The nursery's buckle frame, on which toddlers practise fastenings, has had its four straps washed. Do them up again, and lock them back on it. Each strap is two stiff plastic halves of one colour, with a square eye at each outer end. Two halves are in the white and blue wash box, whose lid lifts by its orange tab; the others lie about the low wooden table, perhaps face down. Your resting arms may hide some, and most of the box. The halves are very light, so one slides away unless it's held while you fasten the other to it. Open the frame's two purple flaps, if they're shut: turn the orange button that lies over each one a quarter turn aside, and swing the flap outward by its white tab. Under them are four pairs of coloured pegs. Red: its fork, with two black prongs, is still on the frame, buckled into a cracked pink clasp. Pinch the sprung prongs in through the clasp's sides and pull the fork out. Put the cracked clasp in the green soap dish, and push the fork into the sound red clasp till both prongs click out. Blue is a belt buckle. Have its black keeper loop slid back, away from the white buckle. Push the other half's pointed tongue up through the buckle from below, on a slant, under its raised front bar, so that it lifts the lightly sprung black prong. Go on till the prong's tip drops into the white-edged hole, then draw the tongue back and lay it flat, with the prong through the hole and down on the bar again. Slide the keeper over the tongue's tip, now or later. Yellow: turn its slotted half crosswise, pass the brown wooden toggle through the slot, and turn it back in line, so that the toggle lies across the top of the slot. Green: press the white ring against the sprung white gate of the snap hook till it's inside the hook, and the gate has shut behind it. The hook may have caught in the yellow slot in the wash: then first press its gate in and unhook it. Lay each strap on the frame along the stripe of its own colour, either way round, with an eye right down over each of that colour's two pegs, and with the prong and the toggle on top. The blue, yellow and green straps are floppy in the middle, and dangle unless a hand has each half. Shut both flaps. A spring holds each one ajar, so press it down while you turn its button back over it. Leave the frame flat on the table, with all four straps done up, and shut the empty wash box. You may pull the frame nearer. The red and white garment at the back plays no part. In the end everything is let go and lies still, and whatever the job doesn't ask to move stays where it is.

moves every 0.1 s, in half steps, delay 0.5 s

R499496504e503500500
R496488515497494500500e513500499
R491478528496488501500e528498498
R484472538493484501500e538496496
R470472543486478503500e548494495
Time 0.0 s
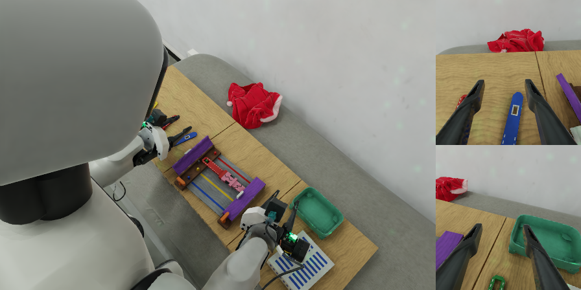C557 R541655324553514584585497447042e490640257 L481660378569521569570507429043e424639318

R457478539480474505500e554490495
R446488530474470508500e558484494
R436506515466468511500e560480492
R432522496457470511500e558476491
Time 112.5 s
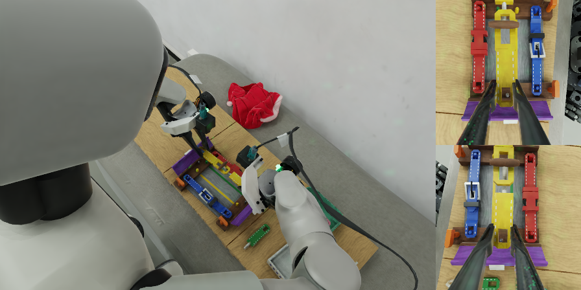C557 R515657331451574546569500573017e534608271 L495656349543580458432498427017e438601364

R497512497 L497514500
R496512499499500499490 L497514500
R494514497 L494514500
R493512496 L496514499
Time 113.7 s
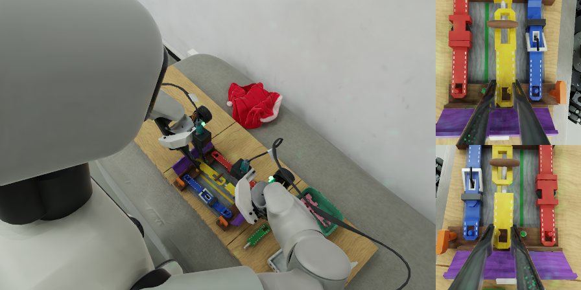C557 R513665329453576545569500573017e533609273 L493664347543580458432498427017e440605363

R494508497 L497508500
R494508497 L497508500
R494508500e498496510 L497508500
R494508500499498499490e498496510 L497508500
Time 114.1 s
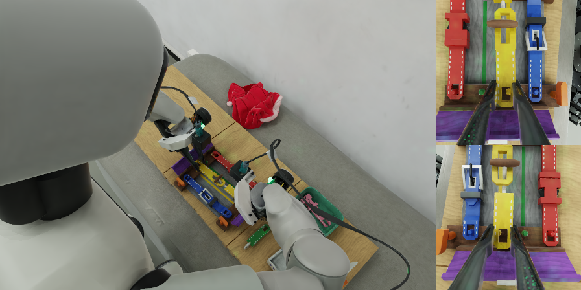C557 R513666329453576545569499573017e533609273 L493666347543580458432498427017e441604363

R496506499 L499506499
R496506499 L497506500
R496504499 L497504500
R496504499
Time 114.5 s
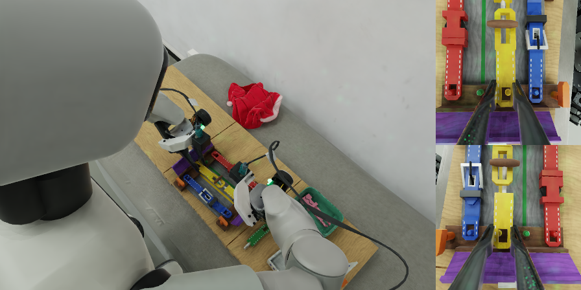C557 R512667329453576545569500573017e533609274 L493667346543580458432498427017e441605362

R496502499
R496502499
R496502499
hold
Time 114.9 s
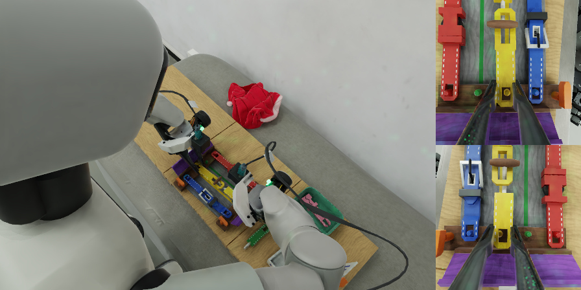C557 R512668329454577544569499573017e533609275 L492668346543580458432498427017e441606362

hold
hold
hold
R497508497 L500510500501502499490
R494516497 L501518499501504499490
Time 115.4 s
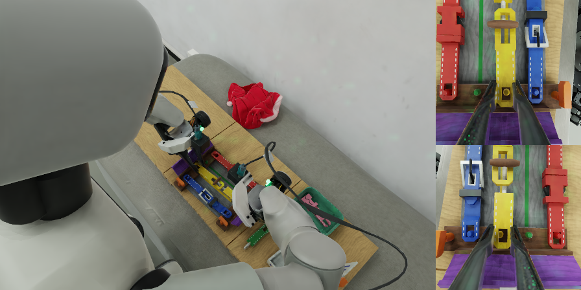C557 R512668329454577544568499573017e533609275 L492668346543580458432498427017e441606362

R496520499 L500520497
R499520501 L500520500
R500512500501500501514 L500512500500500500514
R500502500501500501505 L499502499500500500505
hold
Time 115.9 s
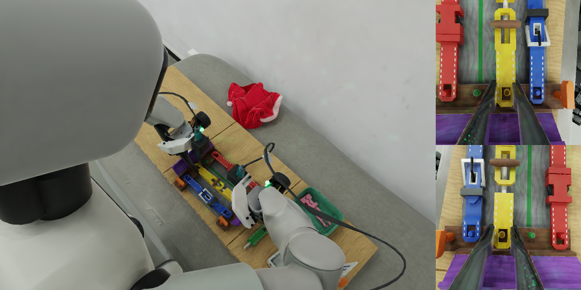C557 R512669328454577544568499573017e532610275 L492669346543580458431499427017e442606362

hold
hold
hold
hold
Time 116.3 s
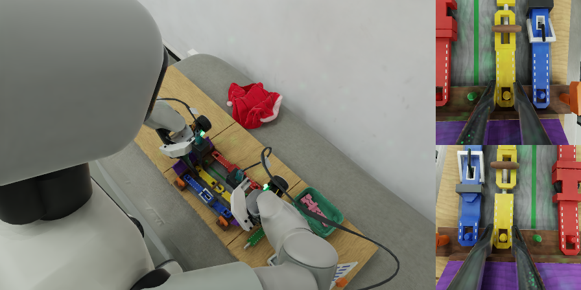C557 R511672328453576544568499573025e531612276 L492672346542580458431499428025e443608361

R503488497 L500488503
R504476496 L499476504
R506462497 L496462507
R507456496 L496454507
R510448496501502499505 L494448508501500499506
R511444495500500500505 L494442508501500499506
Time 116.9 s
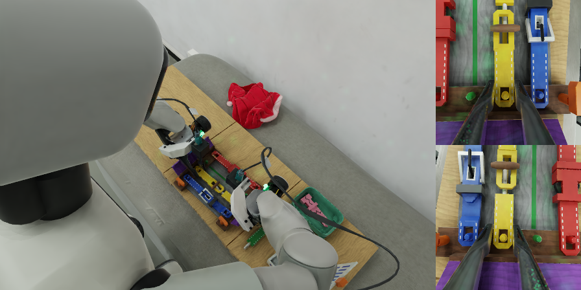C557 R511672328453576544568500573022e532611275 L492672346543580458431499428022e442608361

R507464499e510470493 L497464506e494468508
R501490501e503486503 L501490501e504486501
hold
hold
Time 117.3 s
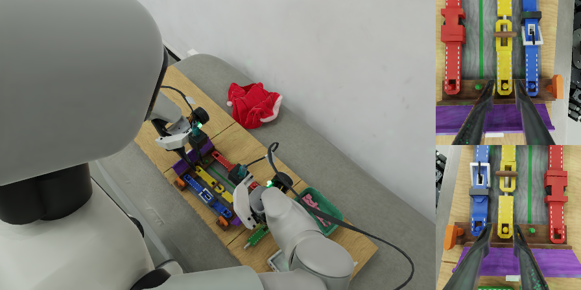C557 R512663326453576544568500573024e535606272 L491662347542580458431499428024e439602364

hold
hold
hold
hold
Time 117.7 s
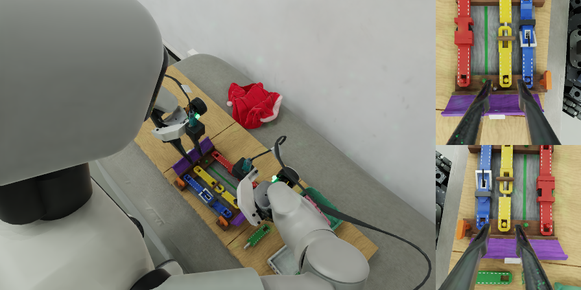C557 R514659326453576544568500573026e536602270 L490658348543580458431499428028e437598365

hold
R497500500e500502500
R487502504503500500500e497508500
R473508507504498501500e496518501
R460512508507496502500e491528503
R449512510508496503500e487536501
R439508515511498506500e483542500
R435504519515502507500e479548498
R433500520517506509500e473554492
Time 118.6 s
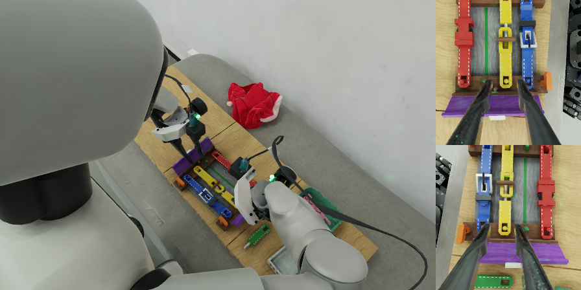C557 R511659327452575545568499574026e536604271 L490658348543580458431499428028e438598365

R436492523518512510500e468558490
R443484525518518513500e461558485
R454478525518526513500e456558481
R470476524517536514500e451556475
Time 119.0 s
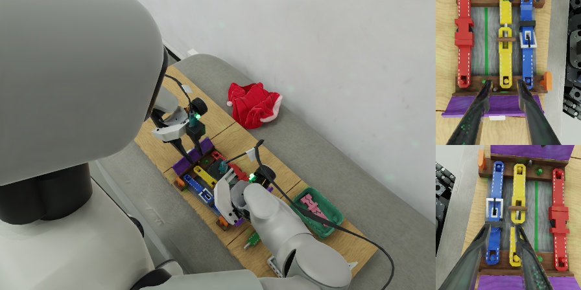C557 R501660330450571551567494574026e533611271 L490658348543580458431499428028e438598365

R488474520514542517500e444552471
R510476516511550517500e440548466
R531484506505558517500e436542462
R548494492500562517500e433536459
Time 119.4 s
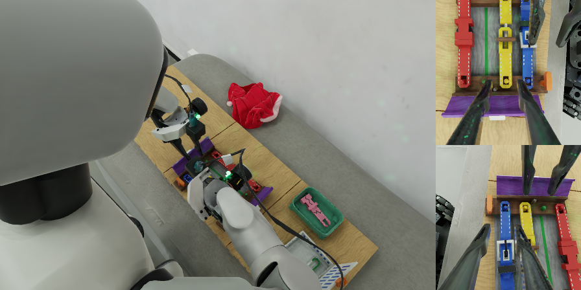C557 R487657336454557568577488563026e524624268 L490658348543580458431499428028e438598365

R561504477494564517500e433528456
R570516463490566515500e434520458
R574526447486568514500e434512458
R570534432483566514500e436506459
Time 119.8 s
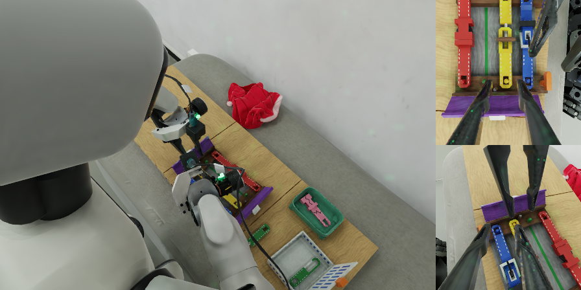C557 R489652340477546586595494529026e512634261 L490658348543580458431499428028e438598365

R565536420480560511500e441500462
R557538415477556511500e447496465
R548534415479550510500e452492471
R537530420480542505500e459492475
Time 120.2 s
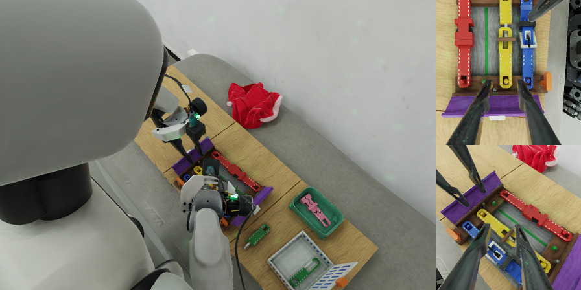C557 R504654333515551585598504480026e499638253 L490658348543580458431499428028e438598365

R527524430482534504500e469492480
R516518448487524504500e478492485
R509510469493514501500e486496491
R503504486497506500500e494498497
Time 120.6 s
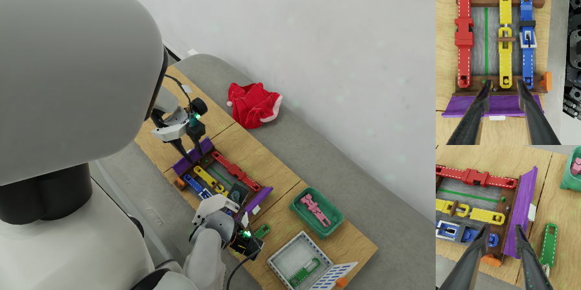C557 R517661316542564564581505441026e488638246 L490658348543580458431499428028e438598365

R500502494
hold
hold
hold
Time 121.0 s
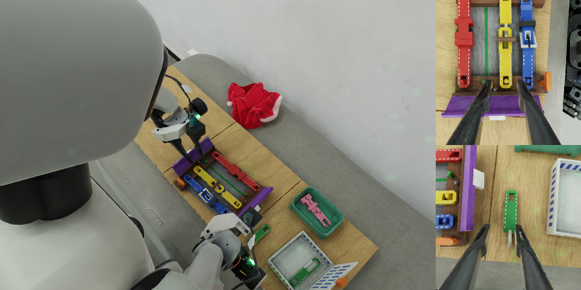C557 R521665306551570550569501428026e483637243 L490658348543580458431499428028e438598365

R506512500
R508522503
R507520504
R507522504
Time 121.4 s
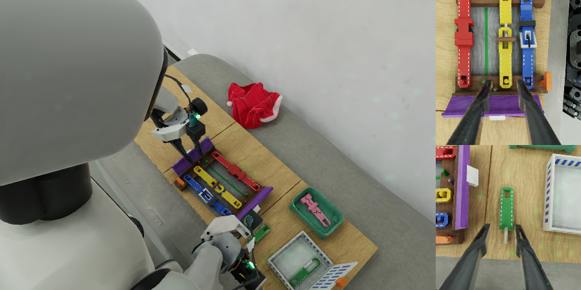C557 R521665305552570549568500427026e482637243 L490658348543580458431499428028e438598365

R510526504
R508522503
R504514501
R501512501
R501514501
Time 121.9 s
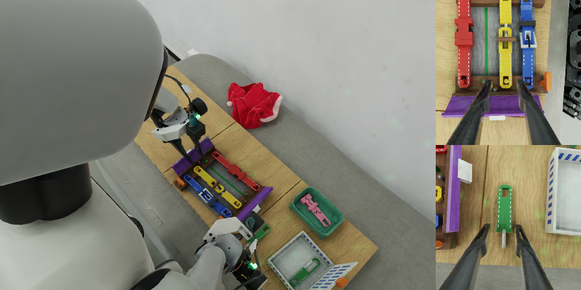C557 R522670305552570548568500427026e483637244 L490658348543580458431499428028e438598365

R501514501
R501506501497500500473
R500502500497500500473
R499500501500500500483
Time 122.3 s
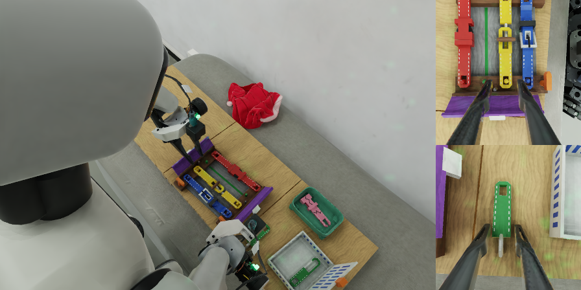C557 R523673306552571548568500427026e483637245 L490658348543580458431499428028e438598365

R499500501500498500483
R500500500500498500483
R500478500
R500456500
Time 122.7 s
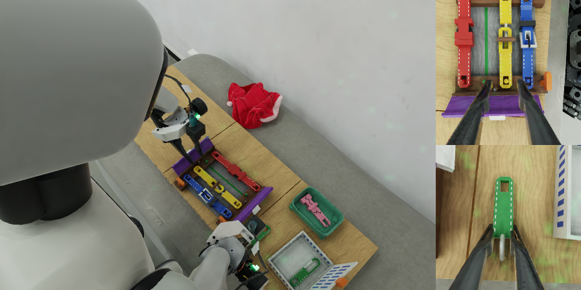C557 R523675306552571547568500427017e483638245 L490658348543580458431499428028e438598365

R494442511500488500490
R488436522500476500490
R487432529501472499490
R485432528501472499490
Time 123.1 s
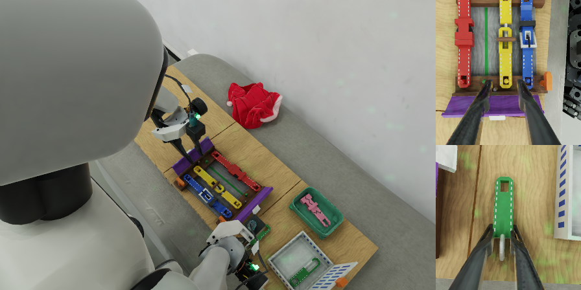C557 R523673306551571548568500427017e484638245 L490658348543580458431499428028e438598365

R493460515503484497490
R500488506
hold
hold
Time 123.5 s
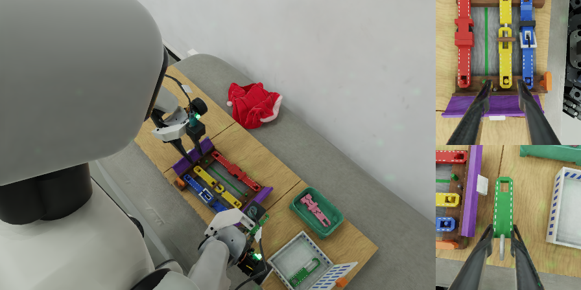C557 R521662309545572553576500435017e486638244 L490658348543580458431499428028e438598365

R493498510500488500490e511500503
R477492534503462500490e532500508
R467488546504444499490e546500511
R474488536506454497490e539498509
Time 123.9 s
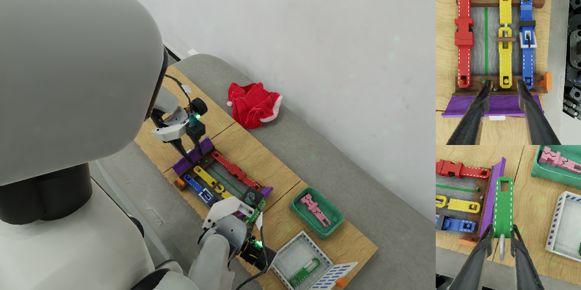C557 R520655312541571558582500442017e490638245 L490658348543580458431499428028e438598365

R491494514503482497490e518498505
hold
hold
hold
hold
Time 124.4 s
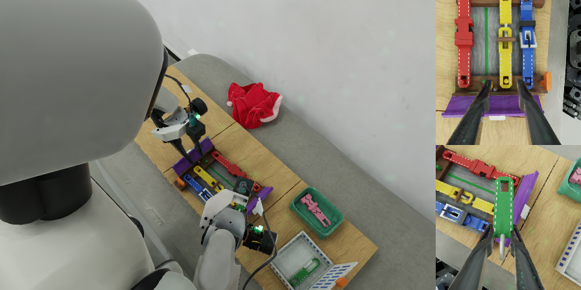C557 R515654318522569569595502467017e495638246 L490658348543580458431499428028e438598365

R498502507500496500490e504500504
R491506522501484499490e511502514
R482512539503468494490e518502524
R472516552504456493490e523502536
R464518560507448496490e529500544
R458520560507444496490e533496549
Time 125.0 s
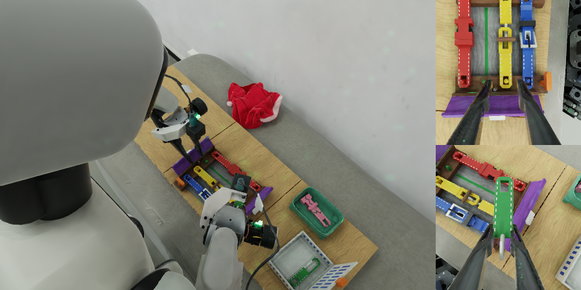C557 R514654320519569570596501473017e498638248 L490658348543580458431499428028e438598365

R455518554506442497490e534492553
R458516546504442501490e534486553
R467514535503446503490e533484551
R473510524501452504490e528482546
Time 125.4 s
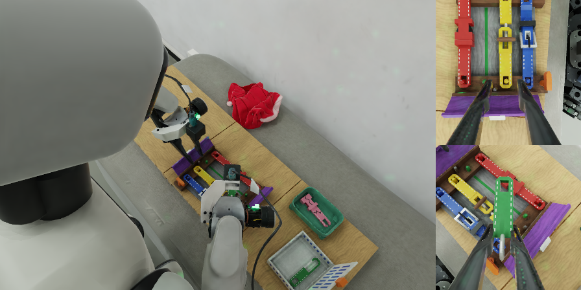C557 R508657330499566575600498504017e502638254 L490658348543580458431499428028e438598365

R481506515500462506490e522482537
R490502510500472506490e517486529
R494500506500484503490e510490516
R497498503e504496507
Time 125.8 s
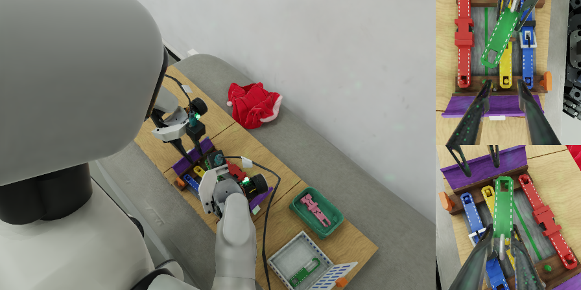C557 R500661338470564571591497541017e508636263 L490658348543580458431499428028e438598365

hold
hold
hold
hold
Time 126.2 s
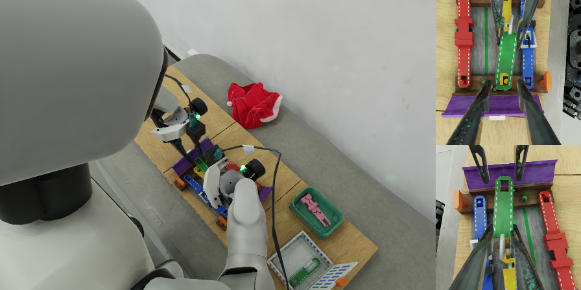C557 R497662341451562560577500563017e513633270 L490658348543580458431499428028e438598365

L507504493496514496500
L514508483494528491500
L510512487497518494500
Re521488502 L503512497
Re527484502 L500512500
R504502499 L499514499
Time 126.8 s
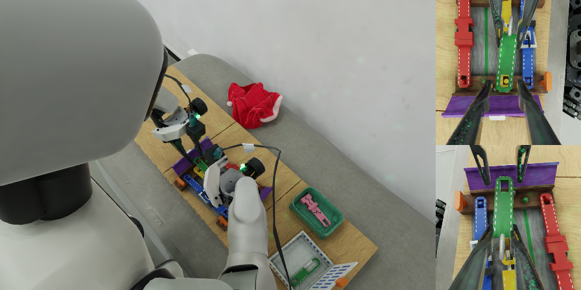C557 R496662341450562560577500564017e513632271 L491658347542579455428499431028e438598365

L499508499500500500472e511496497
L500504500500500500472e510492499
L500500500500500500483
L500498500500500500483
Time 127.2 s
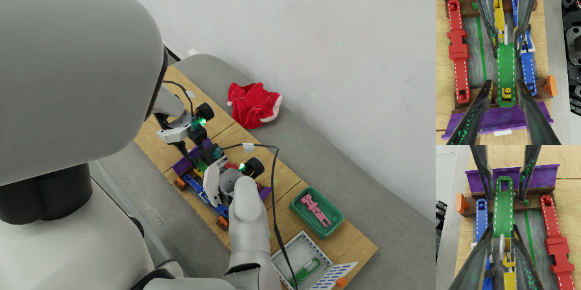C557 R496662341450562560577500564017e515631271 L492661346540577451423501437028e441600364

L499498499500500500483
R500502500500500500514
R501502499500500500510
R501502499500500500507
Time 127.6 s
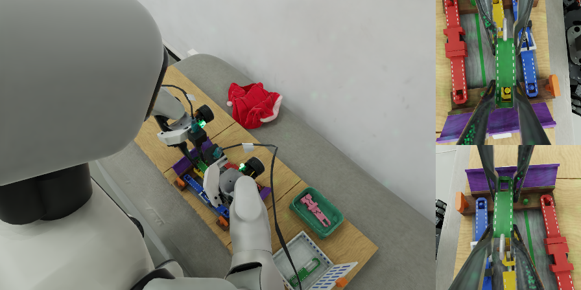C557 R496662341450562560577500564017e516631271 L492662346540577451423501437018e443600363

hold
hold
hold
R501488499
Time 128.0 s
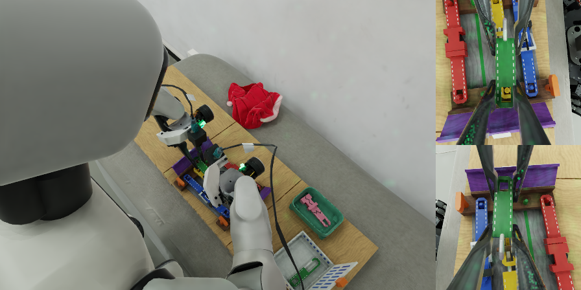C557 R496662341450562560577500564027e516630271 L492662346540577451423501437018e442600363

R504476496 L501500501
R506472494e528482492 L501498501
R506474494e530478493
R507478493
R506480494 L500498500
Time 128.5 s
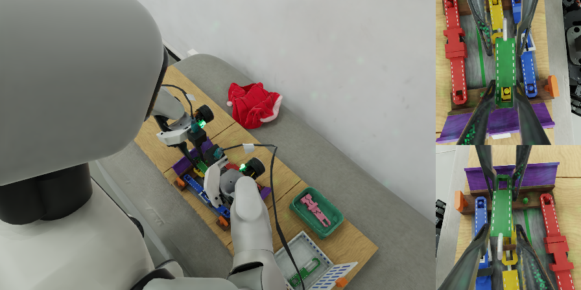C557 R496661341449562560577500564027e517629271 L492662346541577451423501437018e442600363

R504482496 Le510488499
R504482496 Le511488500
R504484496e517484497
R504486499e518482499 L500498500
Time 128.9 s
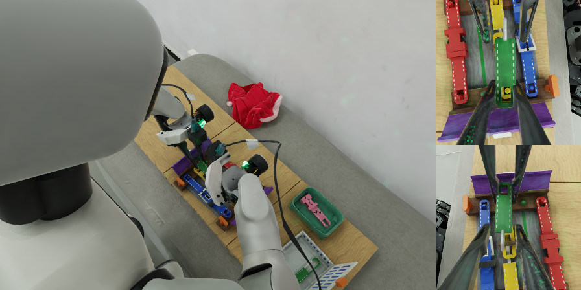C557 R497656340449562560577500564027e521627269 L492661346541577451423501437018e443600363

R501490499
R500472500 L500476500
R500452500 L500456500
R501466501 L500470503
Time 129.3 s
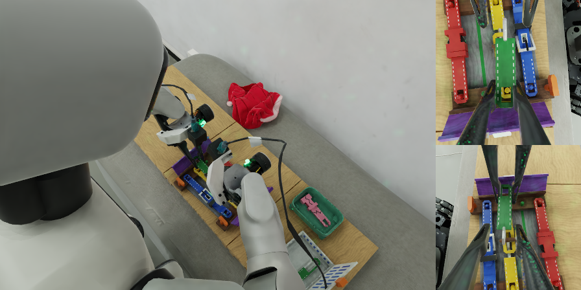C557 R498652339449562560577500564027e523625268 L492661346540577451423501437018e443598364

R501490501 L501490501
hold
hold
R501500499500504500500e499502496
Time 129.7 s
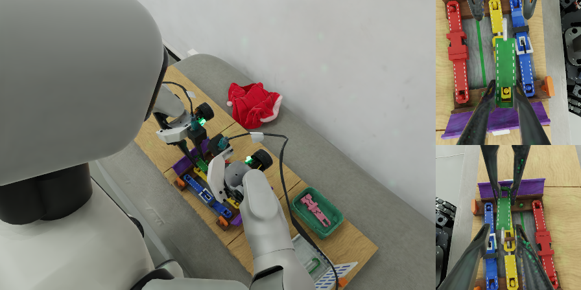C557 R498647339449562560577500564027e525623268 L492657346540577451423500437018e443596364

R507500499501512501500e494508491
R516502499501520504500e488518484
R525502498501532507500e481524477
R535504494500542508500e475530468
R547510485498550510500e468532461
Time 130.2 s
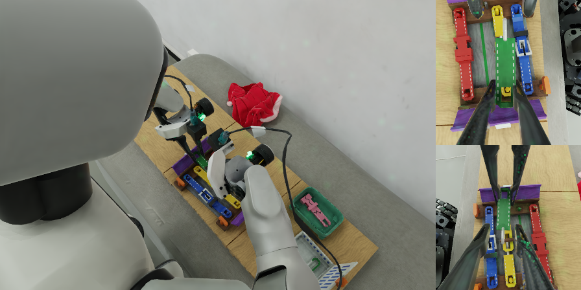C557 R499645339450562561577500563027e526623268 L492655346541577451423501437018e442594365

R560514473497558511500e464532454
R571520456491564511500e458528448
R580528439487568510500e456524446
R582532421484572510500e451518441
